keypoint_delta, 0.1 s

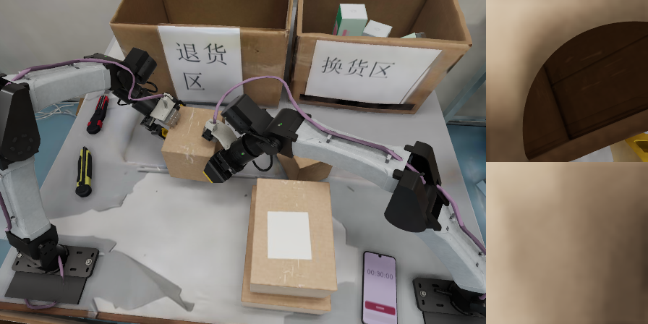R -86 631 360, -67 74 0, 44 40 80, 57. L -196 643 498, 67 73 -17, -48 24 -84, 56. Camera 739, -3 86 51, 100 3 0

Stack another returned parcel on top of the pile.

R508461511486488548494479536 L522457471508474474513480462
